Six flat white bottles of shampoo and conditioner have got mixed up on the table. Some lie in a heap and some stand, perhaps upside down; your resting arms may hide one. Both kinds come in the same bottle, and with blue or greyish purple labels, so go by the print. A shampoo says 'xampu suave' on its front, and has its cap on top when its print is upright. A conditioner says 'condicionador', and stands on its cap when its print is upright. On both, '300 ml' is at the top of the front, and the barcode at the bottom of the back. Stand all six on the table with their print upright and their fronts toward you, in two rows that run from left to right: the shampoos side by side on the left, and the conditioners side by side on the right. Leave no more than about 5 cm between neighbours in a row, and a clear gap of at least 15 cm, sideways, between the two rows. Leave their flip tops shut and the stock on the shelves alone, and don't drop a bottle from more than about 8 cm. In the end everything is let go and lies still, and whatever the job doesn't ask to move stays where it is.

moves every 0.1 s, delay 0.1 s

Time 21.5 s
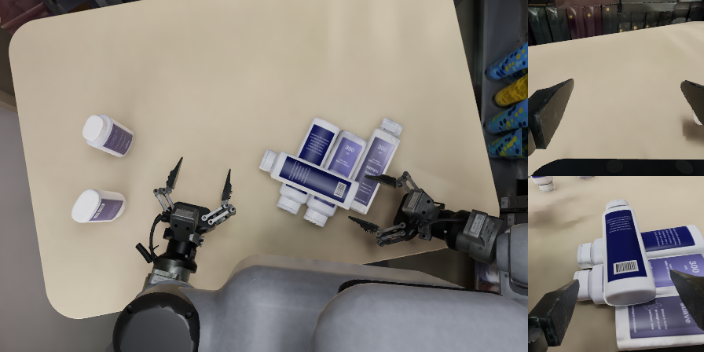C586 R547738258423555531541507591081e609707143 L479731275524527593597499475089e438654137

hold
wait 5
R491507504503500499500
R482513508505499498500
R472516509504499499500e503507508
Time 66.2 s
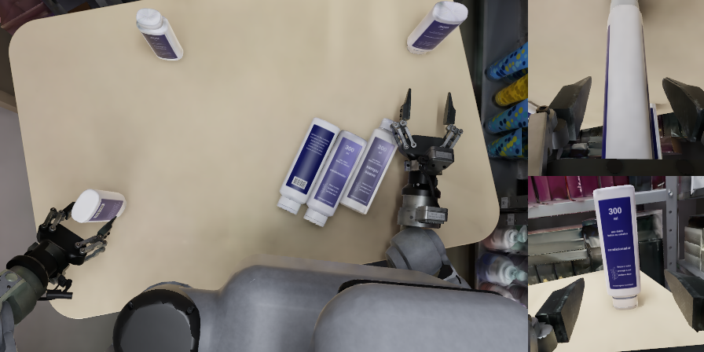C586 R582734306512501599599500488072e611713151 L429739254535577554416501554061e440648136

L504504505500500500460
L503501502500500500460e498496501
L501500501501500500460e499495501
L501500501501500500467
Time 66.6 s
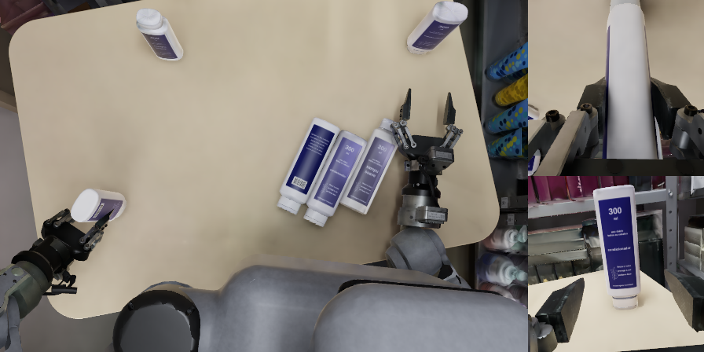C586 R582734306512501599599500488072e611713151 L430740255535577554416500555033e438649137

L501500501500500500469
L501500501500500500469
L501500501500500500469
hold
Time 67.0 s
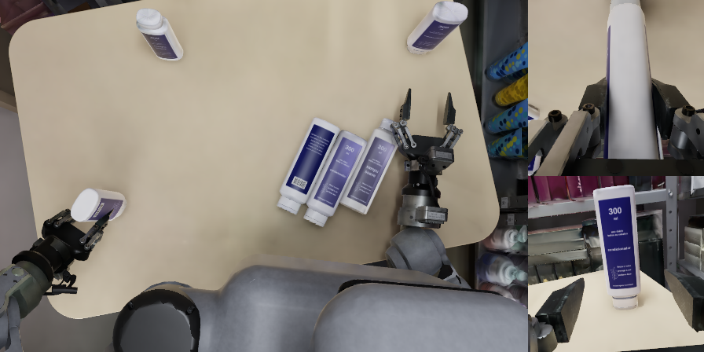C586 R582734306512501599599500488072e611713151 L430740255535577554416500555032e438648137

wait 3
L500491500
L500482500
L503478507501507500490
L505480514501514500490
L507484523501520500490
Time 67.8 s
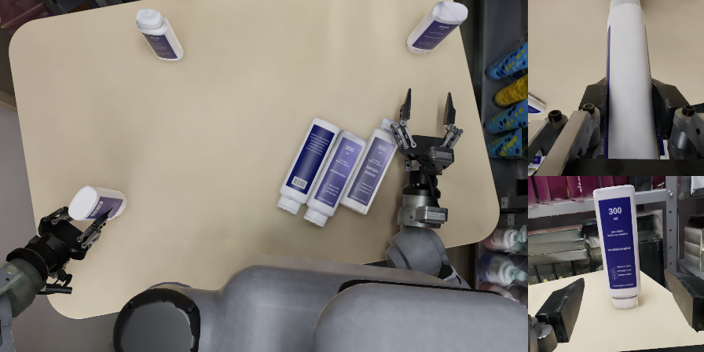C586 R582734306512501599599500488072e611713151 L431735256538577552418501557032e437646138

L507489527501523501490
L508492528501524501490e446513541
L507494527501523501490e451511545
L506496526501521500490
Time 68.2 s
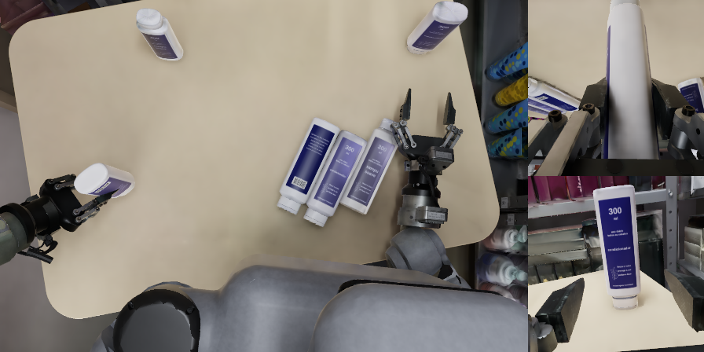C586 R582734306512501599599500488072e611713151 L437731266554576535444501583032e414648154

L505498523501519500490
L504500520501516501490
L503501519501515501490
L502508514500511500490e481496534
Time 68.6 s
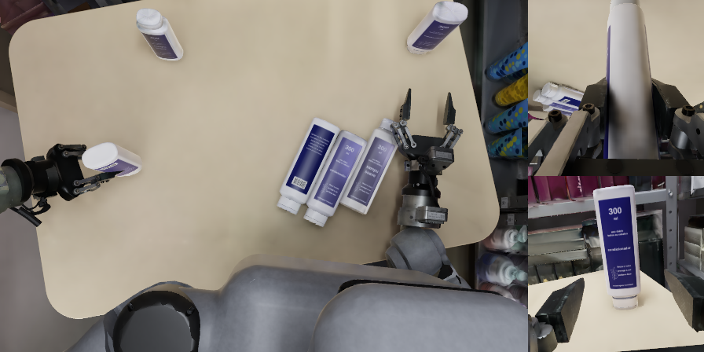C586 R582734306512501599599500488072e611713151 L440731275561576520468501595032e400650171

L500514511500507500490e486495528
L499518504500503500490
L499517502
L498513500
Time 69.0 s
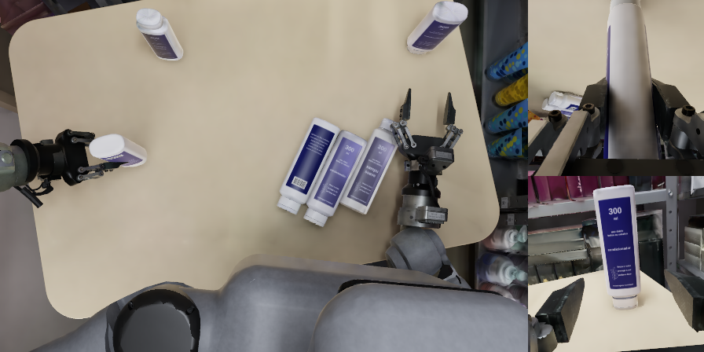C586 R582734306512501599599500488072e611713151 L441736278563576515477500597032e395649181

L499509500
L499504501
hold
L498499502
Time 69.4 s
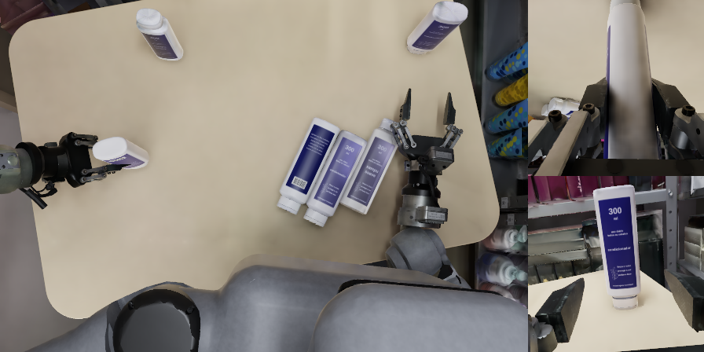C586 R582734306512501599599500488072e611713151 L441740278563576514477501597032e394649182

L498499502
hold
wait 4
L500500500500500500521
L500500500500500500521
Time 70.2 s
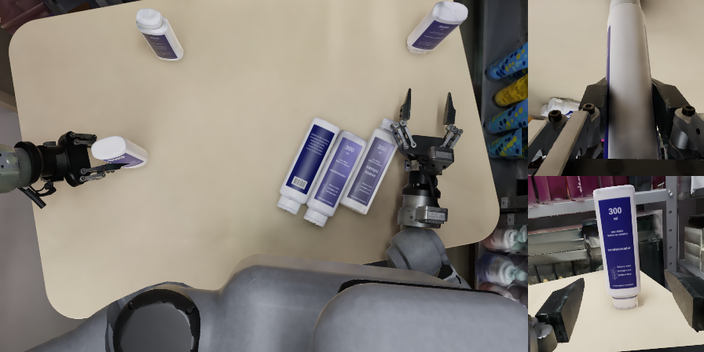C586 R582734306512501599599500488072e611713151 L441740278563576515477500597032e394649182

L500500500500500500519
L500501499499500500508
hold
hold
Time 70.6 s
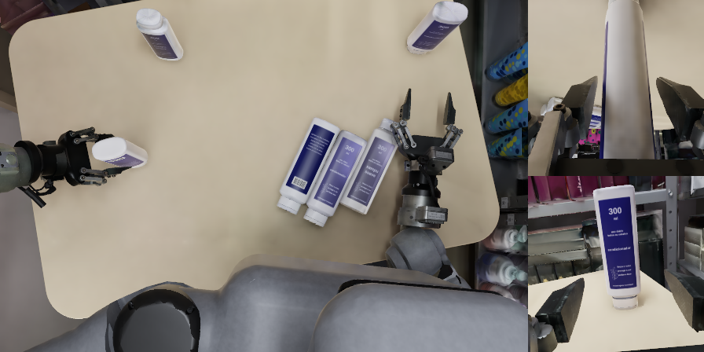C586 R582734306512501599599500488072e611713151 L441740279563576515477500597052e394649182

hold
hold
R494495502503499496488 L495494498
R488490503506497492488 L489487497
R478486504508494487491 L478475496
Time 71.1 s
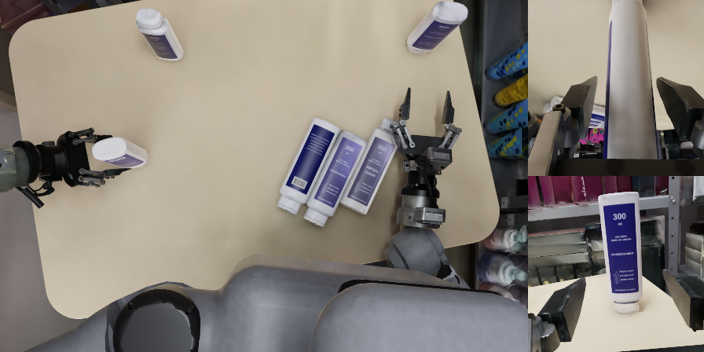C586 R581732306510497599599496490067e611714152 L440738278563576514478501597052e394649182

R472482505510492483500 L472466495
R467479505511491481500 L465462502503495498500
R464477504512491480500 L461461508505491495500
R462477503512492480500 L464468517505485491500e504495492
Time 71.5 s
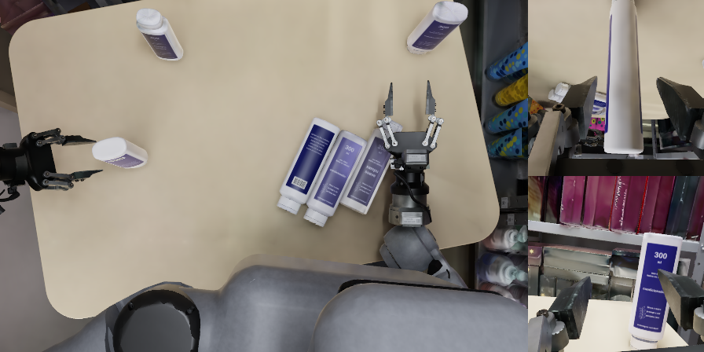C586 R568723308496481598596472498062e613716156 L429725277565574517474501597052e396649177

R461478502512492479500 L471475525505482487500e501495498
R459478500512492479500 L478481526502483484500
R458479499512492479500 L483483528502483482500
R457480498512493479500 L487483531502484482500
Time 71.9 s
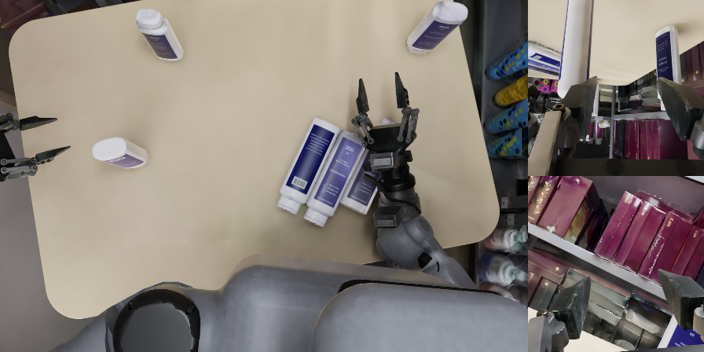C586 R552713307477468592583444501062e616719163 L420713287573558537453503588052e397649176

R457480498513493478500 L488484530501485481500
R457481498513493479500e511507527 L490484531501486481500e494501512
R457481497514493480500 L491485531501486481500e494500512
R456483496515493480500 L492487529500487481500
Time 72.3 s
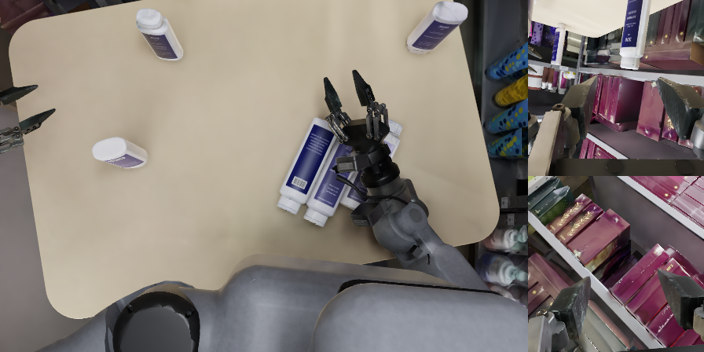C586 R534705306457462582561421496062e619722172 L416704300576535555438517576052e395652180

R457486496515493480500 L492487528500488481500
R458490496516493481500 L493488525500489483500
R459493496517493482500 L494491522500491486500
R460497496518493482500 L496493516500493489500
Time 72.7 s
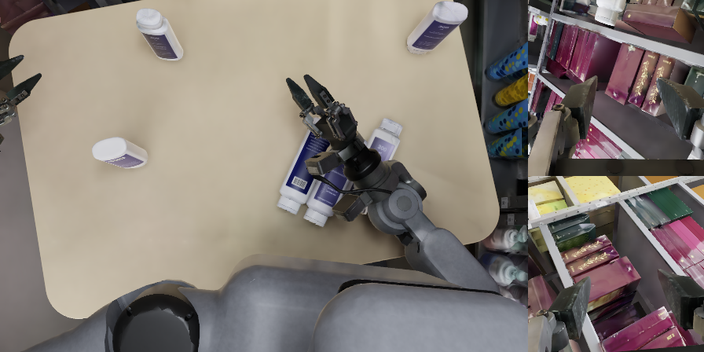C586 R515700303438460568537409481062e620725183 L413698311572514567433534565052e394654183

R461498495518493483500 L497495513500495492500
R463501494518493484500 L499498506500498496500
R464503493519492484500 L501500502
R465505493520491485500
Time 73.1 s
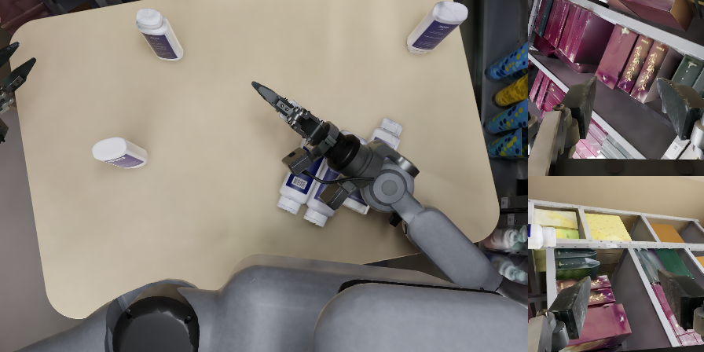C586 R499700300422463550517410459062e621727197 L412696315570507571433541562052e393655184

R467506493520491486500
R468509492519492486500
R469509491520492486500
R469511490521491487500
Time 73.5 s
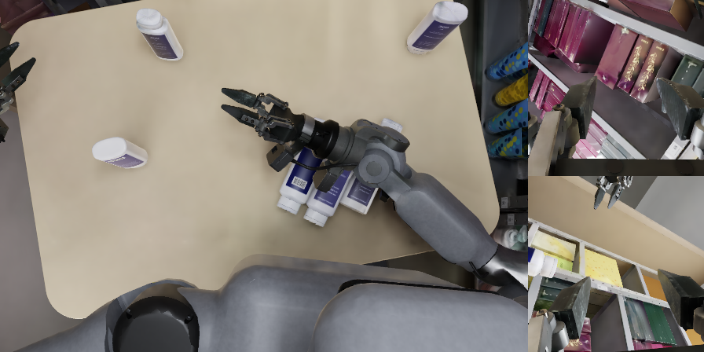C586 R486703295409470529505423436062e620727212 L412696315570507571433541562052e393655184

R469513491521491487500
R468516490521491488500
R468517489522490490500
R468521489522490491500
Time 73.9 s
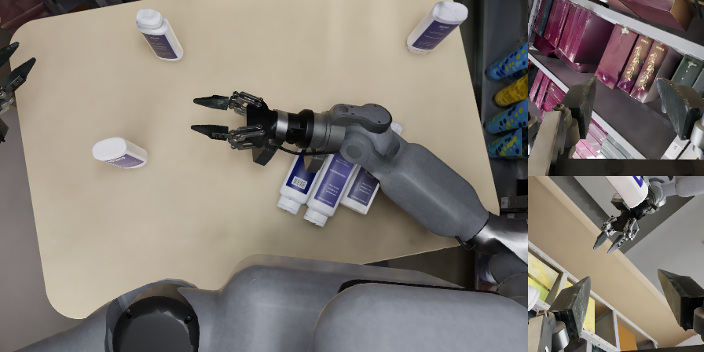C586 R473710290402481509503446416062e617725227 L412696315570507571433541562052e393655184

R468524490522490491500
R468526489522490493500
R468526489522490494500
R471527489520491495500
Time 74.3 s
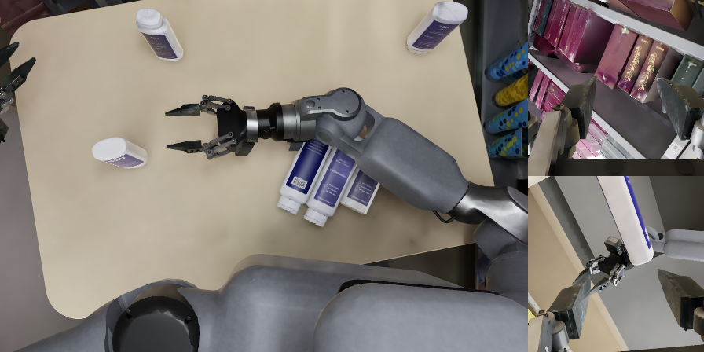C586 R460720284401492490511475404062e610723240 L412696315570507571433541562052e393655184

R475524491517492497500
R482520493513494498500
R486515496510495499500e489491519
R492508499505497499500e495493514
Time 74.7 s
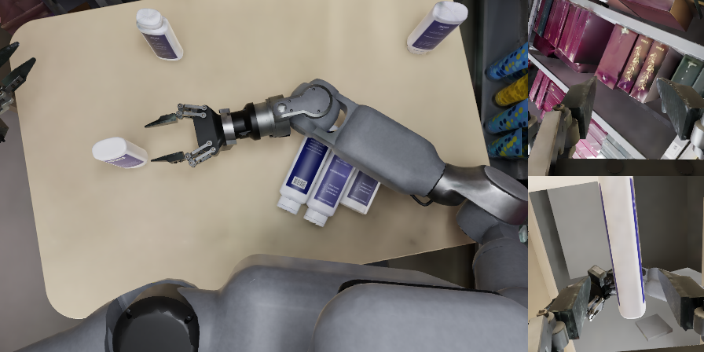C586 R451729280402500479521497402062e602721249 L412696315570507571433541562052e393655184

R497504501
hold
hold
hold
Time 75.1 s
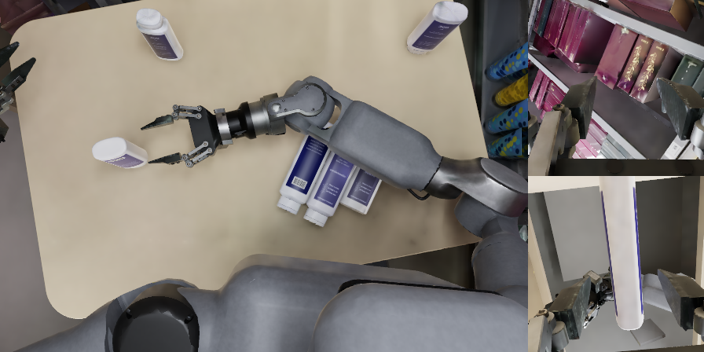C586 R450730280403501477523500403062e601720252 L412696315570507571433541562052e393655184

R488500498
R477500495500501501500
R475499492
R479501492
R484501495e489497507
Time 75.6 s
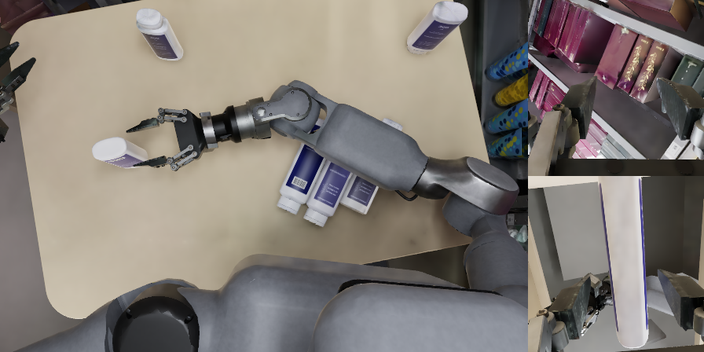C586 R443730278402500478522500402062e596721252 L412696315570507571433541562052e393655184

R487501496e492496508
R490501497
R490500497499500501500
R489500497
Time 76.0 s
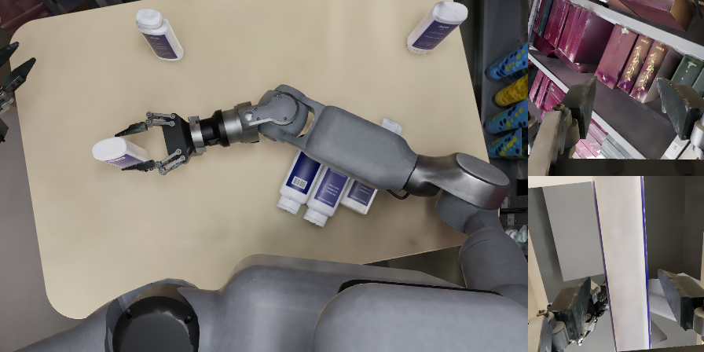C586 R438730277402500478522500402062e592720254 L412696315570507571433541562052e393655184

R489501497e492496506
R493500497500500500460e496496507
R498501499501499499460
R500500501500500500460
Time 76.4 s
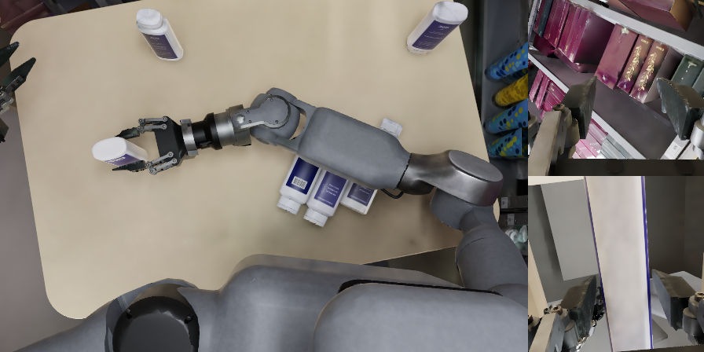C586 R434730275402499478522499402042e590719256 L412696315570507571433541562052e393655184

R500500501500500500467
R500500501500500500469
R500500501500500500469
R500500501500500500469
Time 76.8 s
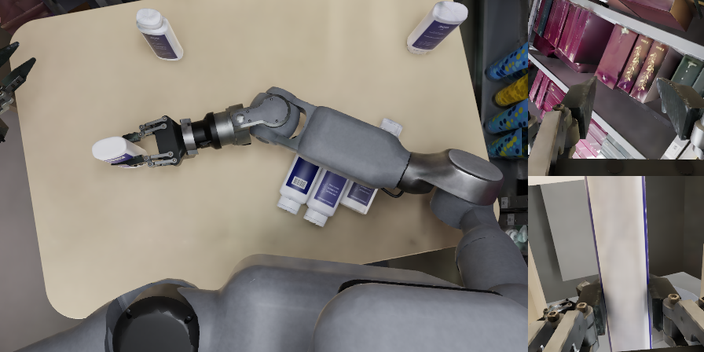C586 R434730276403500478522499403032e590719256 L412696315570507571433541562052e393655184

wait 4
R500491500
R500481500
R505477503493501500490
R508477506485502501490
R512485509479503500490
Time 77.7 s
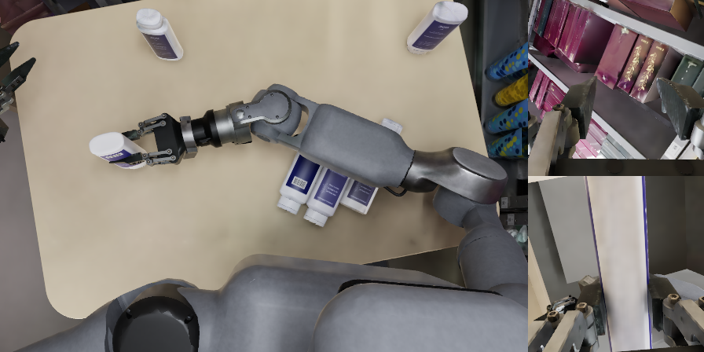C586 R435725277402500479521491403032e592719256 L412696315570507571433541562052e393655184

R514491509476503499490e514503493
R515492510475504499490e515502493
R515495510475503499490
R515495509475503499490
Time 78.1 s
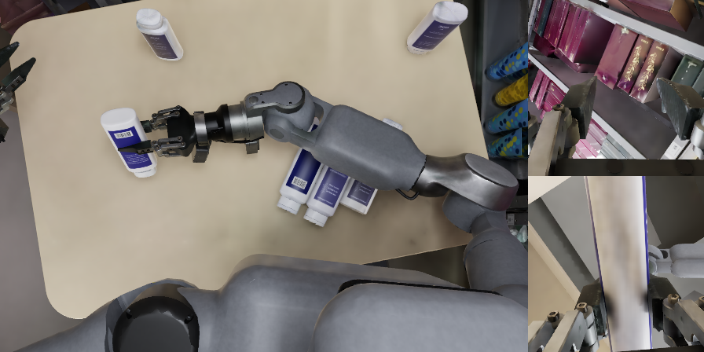C586 R440723281401496484516461409032e596720254 L412696315570507571433541562052e393655184

R515495511475503499490
R516494511475503500490
R515495512475503500490
R515496512474503500490e511503490
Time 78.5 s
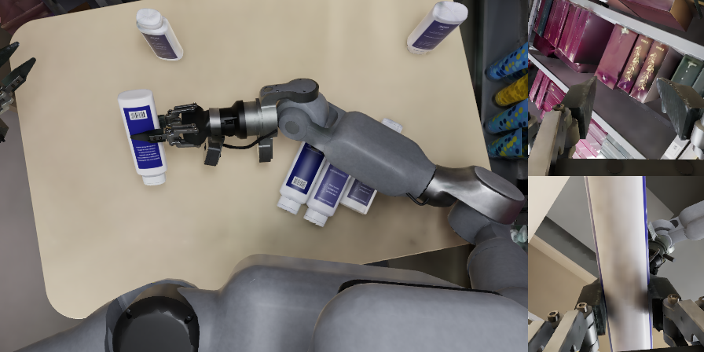C586 R447723286401494491511427433032e600723248 L412696315570507571433541562052e393655184

R516495513474503500490e512501493
R516497512475503500490
R516497512475503500490
R515497511475502500490e514496499
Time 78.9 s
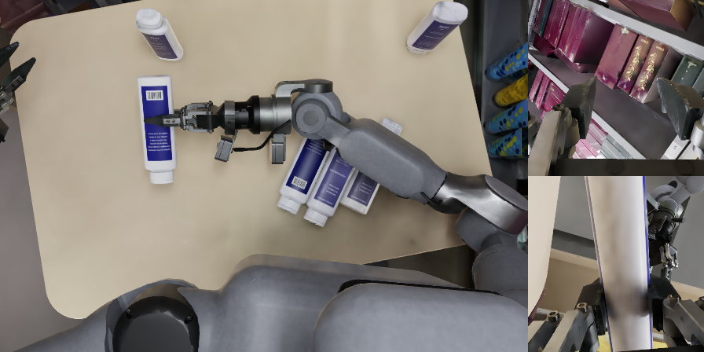C586 R453723292400494498507406465032e603724244 L412696315570507571433541562052e393655184

R515496513475502501490e517491505
R515499513476501499490
R515499512476501499490
R515496514476502501490
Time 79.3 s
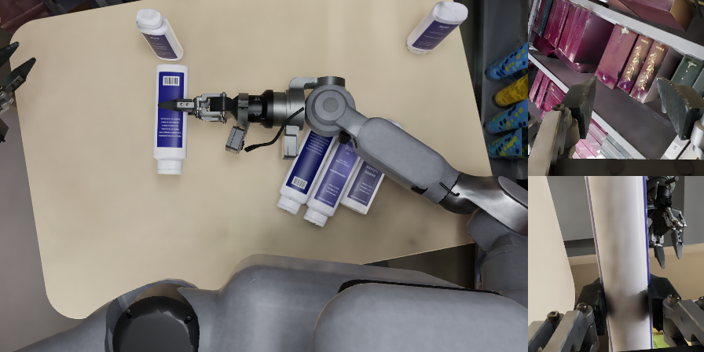C586 R459724298400495503505400503032e608722244 L412696315570507571433541562052e393655184

R515497514475502501490e516489508
R514499515475502501490e517485512
R514501515477501500490
R512500516476501500490
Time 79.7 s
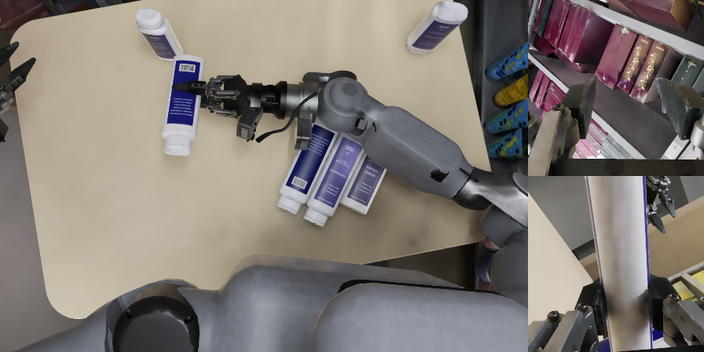C586 R465725305400496508507409540032e613719245 L412696315570507571433541562052e393655184

R511501519475501500490
R511499522476502502490
R510499523476502502490
R509501524475501501490e500493511
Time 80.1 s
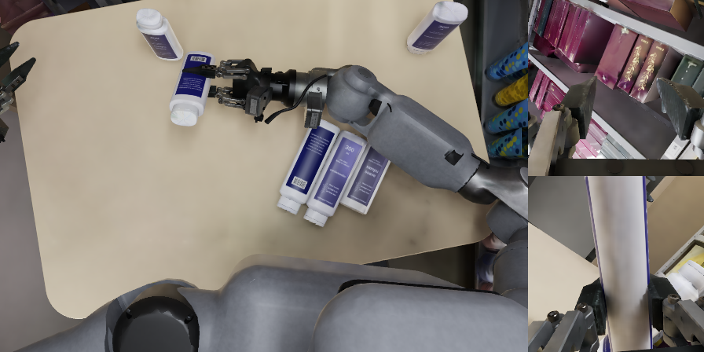C586 R469727312401499511508430571032e614717248 L412696315570507571433541562052e393655184

R508500525476501502490e498493512
R505500524477501502490
R503502522477500502490
R503501521479500503490
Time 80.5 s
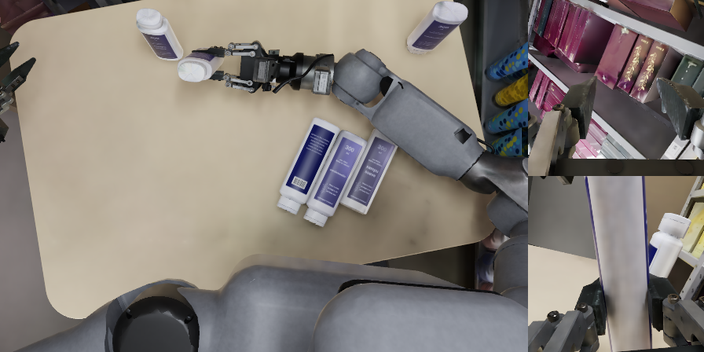C586 R472730321401501512510462592032e613715251 L412696315570507571433541562052e393655184

R503501522481501503490
R502502518483501503490
R502501516484501503490
R501506513488500502490
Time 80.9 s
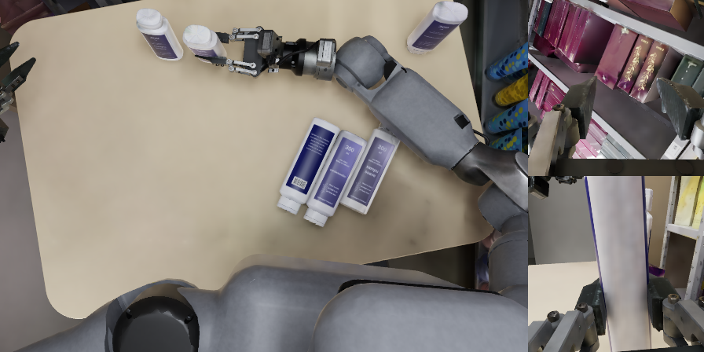C586 R473733328401501512512489599032e610715253 L412696315570507571433541562052e393655184

R501509510492500502490
R500513506496500501490
R499515502
R498512499
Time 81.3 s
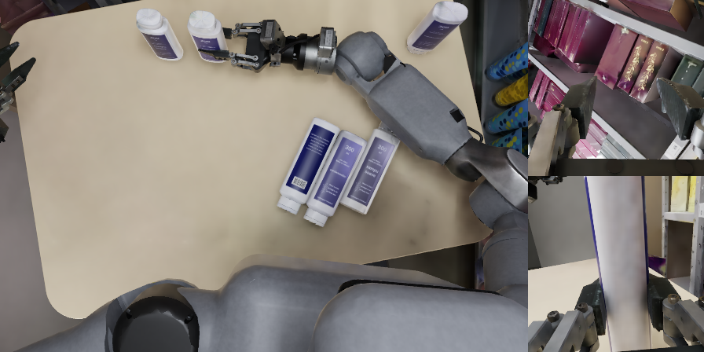C586 R474738332401502512512499599032e606716254 L412696315570507571433541562052e393655184

R497509498
R498502499
R498498498e501497503
R498498498
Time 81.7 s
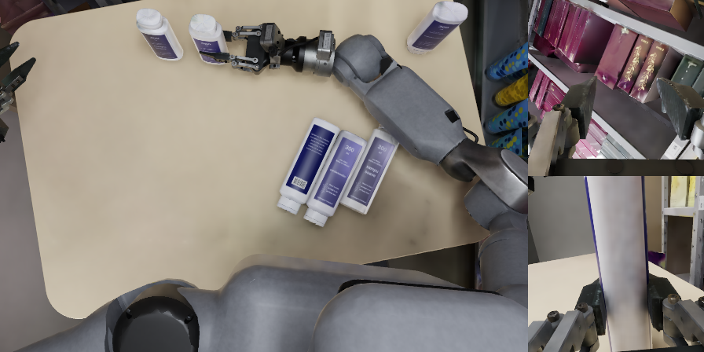C586 R474742332401501512512500599032e605716254 L412696315570507571433541562052e393655184

R499498499
R500497500
R500497500
R500498500
R500498500
R500498500
R500498500
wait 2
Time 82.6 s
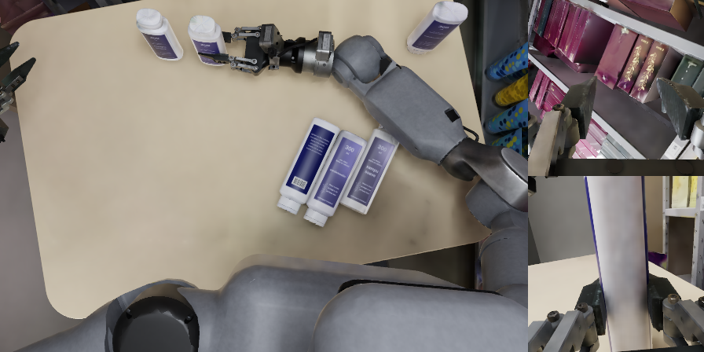C586 R474742332401501512512500599032e605716255 L412696315570507571433541562052e393655184

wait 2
R500500500500500500521
R500500500500500500521
R500500500500500500518
R501503500499500499507
